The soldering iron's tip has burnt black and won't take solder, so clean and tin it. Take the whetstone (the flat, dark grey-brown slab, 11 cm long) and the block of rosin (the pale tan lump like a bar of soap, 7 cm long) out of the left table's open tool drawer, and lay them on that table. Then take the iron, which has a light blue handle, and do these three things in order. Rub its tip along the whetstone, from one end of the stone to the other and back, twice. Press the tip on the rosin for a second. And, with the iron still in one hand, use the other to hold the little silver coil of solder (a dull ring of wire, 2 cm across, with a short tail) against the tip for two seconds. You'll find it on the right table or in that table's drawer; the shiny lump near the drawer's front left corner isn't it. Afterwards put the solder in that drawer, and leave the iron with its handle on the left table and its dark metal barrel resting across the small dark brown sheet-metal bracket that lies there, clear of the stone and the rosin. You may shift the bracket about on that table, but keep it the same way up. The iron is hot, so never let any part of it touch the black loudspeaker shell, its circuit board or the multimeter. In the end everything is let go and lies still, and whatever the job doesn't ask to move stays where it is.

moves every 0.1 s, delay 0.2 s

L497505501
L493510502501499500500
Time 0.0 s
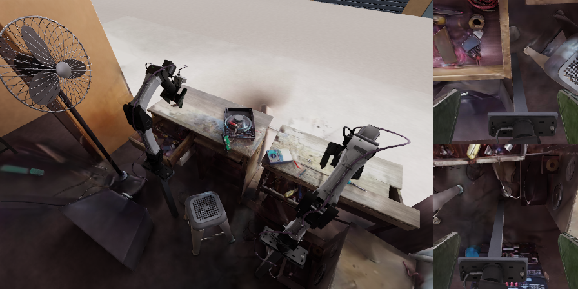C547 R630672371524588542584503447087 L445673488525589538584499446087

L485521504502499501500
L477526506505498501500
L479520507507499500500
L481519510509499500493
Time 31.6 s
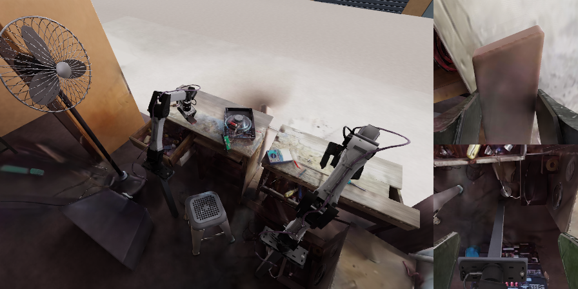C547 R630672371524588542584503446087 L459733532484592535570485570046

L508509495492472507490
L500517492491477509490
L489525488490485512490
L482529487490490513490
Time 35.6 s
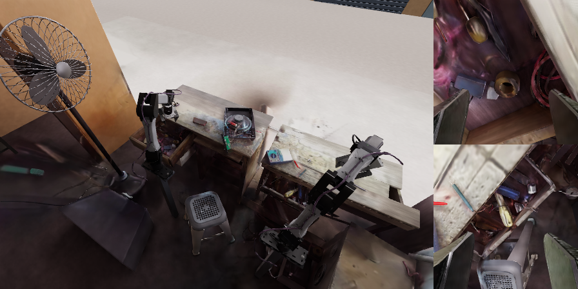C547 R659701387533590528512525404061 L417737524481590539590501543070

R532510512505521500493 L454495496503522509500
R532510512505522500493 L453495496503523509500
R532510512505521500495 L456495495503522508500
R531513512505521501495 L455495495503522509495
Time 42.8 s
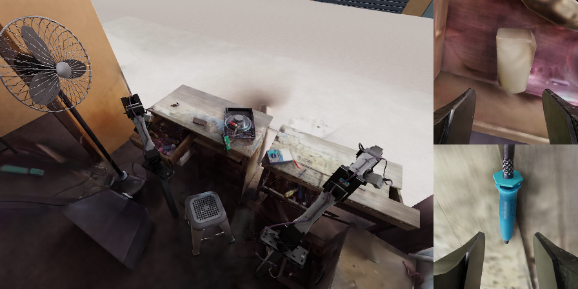C547 R691734403533594509435529430043 L369763512504595532596505473064

L501519502496501499500
L502516502497501499500
L502513502
L502511502498501499500
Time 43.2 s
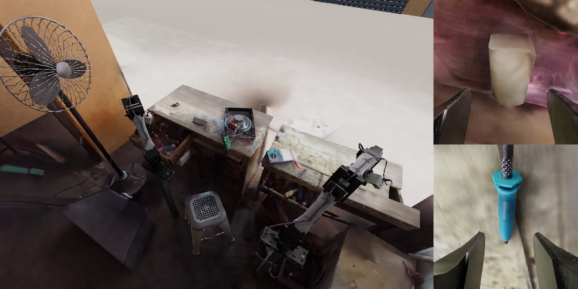C547 R691734403533594509435529430043 L370770511506596527596501473068

L502511502
L501509503
L501509502499501500500
L501508503
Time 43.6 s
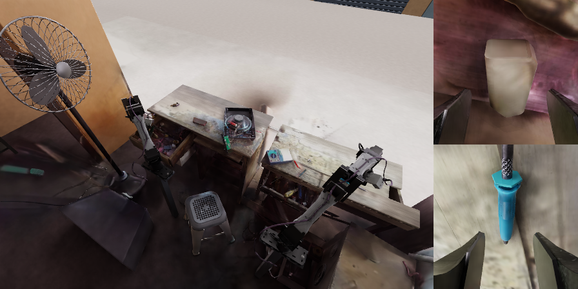C547 R691734403533594509435529430043 L370774511508596525596499473068

L500508504499500500500
L500508504
L501507503
L502505501
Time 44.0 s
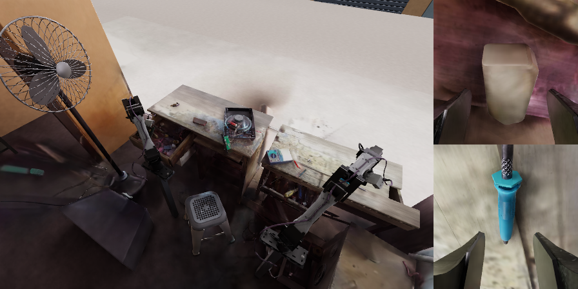C547 R691734403533594509435529430043 L369776511508597524596499472068

L502503502
L501502502500500500460
L501502502500500500460
L501502503500500500460
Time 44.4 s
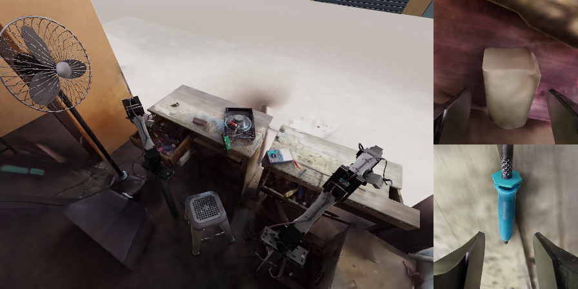C547 R691734403533594509435529430043 L370777511509597523596498472052

L501501502500500500471
L502501502500500500477
L502501501500500500477
L502501501500500500477
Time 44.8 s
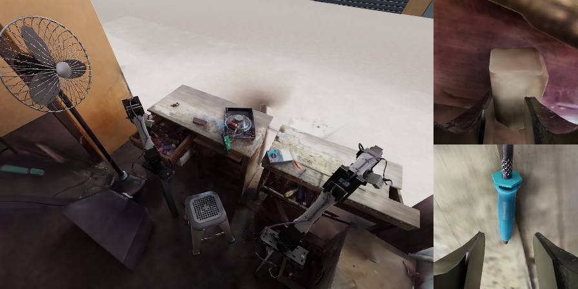C547 R691734403533594509435529430043 L369777511508597523596498473024

L502501501
L502501501
L502501501
L502501501
L502501501
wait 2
L501495501501500501490
L501489501502500501490
L501475502505501503490
L502460503508501504490
L502455505509501505490
L499446510510501506490
L500445509509501505490
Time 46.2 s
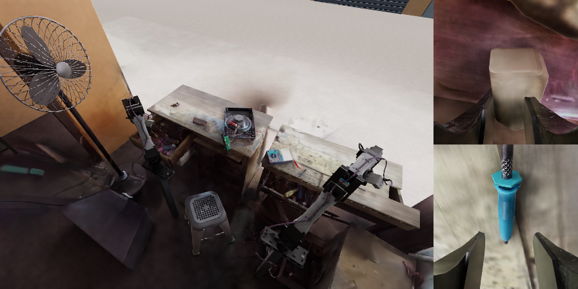C547 R691734403533594509435529430043 L369770511506596527596502472024

L504446503507501503490
L506457498504501502490
L507457496
L508455496
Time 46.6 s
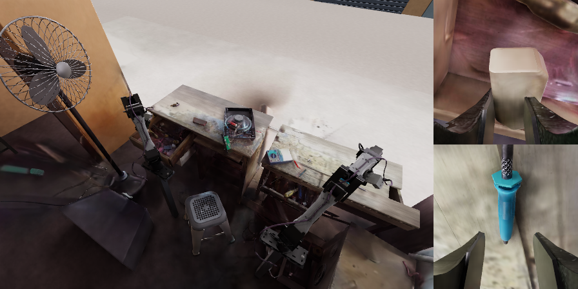C547 R691734403533594509435529430043 L368758514502594534596508473024

L507447498
L504451503
L509449506503500501490
L517450506
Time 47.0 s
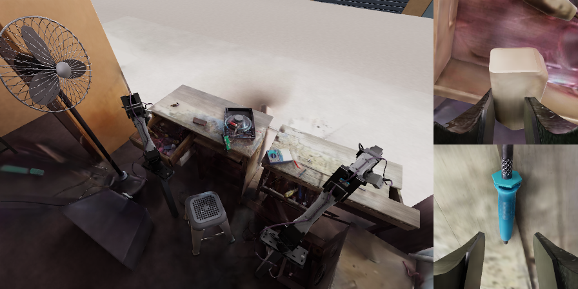C547 R691734403533594509435529430043 L369748513503594533596507472024

L519456505
L527460509502498500490
L534466510502497499490
L535471511502497499490
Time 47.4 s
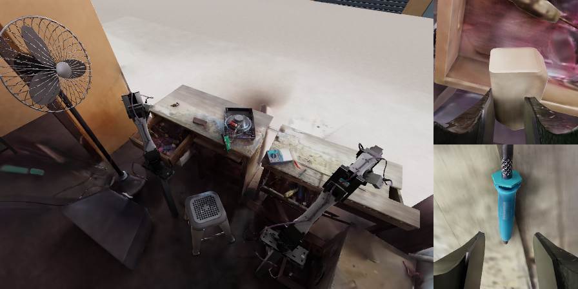C547 R691734403533594509435529430043 L374739516504594533595506470024

L538475514502496499490
L537477516503495500490
L539479518503494500490
L530482514503495500490
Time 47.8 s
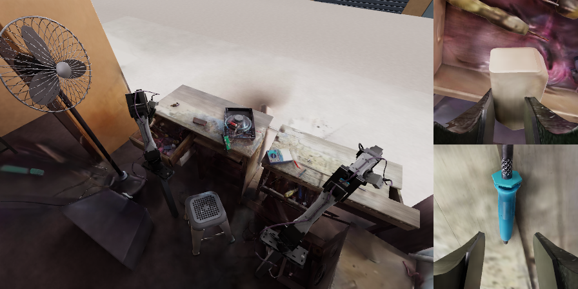C547 R691734403533594509435529430043 L386736520506595531595504470024

L530484513503494499490
L531488514502494499490
L537490516501494499490
L531492515501495499490
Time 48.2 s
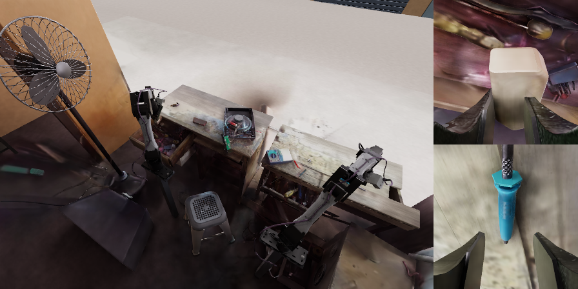C547 R691734403533594509435529430043 L399733525506595532596504472024

L533496513500495498490
L532497512499494498490
L537496515500494499490
L530495513500495499490
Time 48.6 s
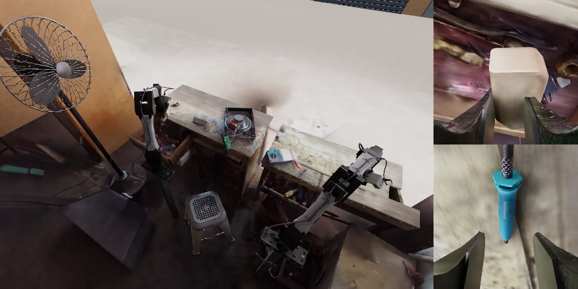C547 R691734403533594509435529430043 L408733530507595532596502473024

L533495512500496499490
L533495513500495499490
L537495516500494499490
L531496512500495499490
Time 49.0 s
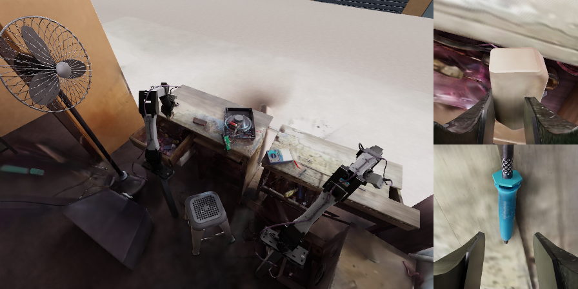C547 R691734403533594509435529430043 L419733535507595532597501475024

L533497511499495499490
L533497511499495499490
L537498515499495499490
L528498509499496499490
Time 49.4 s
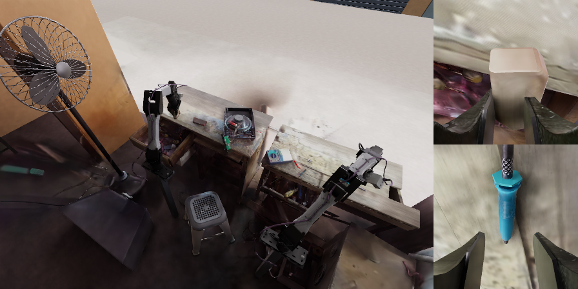C547 R691734403533594509435529430043 L432733540508595531597499477024

L523507506497496500490
L518516504495495500490
L512524504494496501490
L505528500493496502490
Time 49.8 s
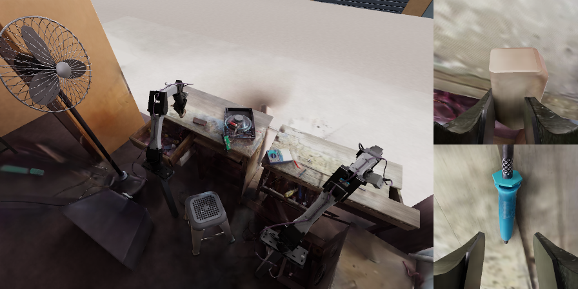C547 R691734403533594509435529430043 L440737544509595529597498478024

L503521497494498502490
L502513498496498502490
L502506498
L502506498
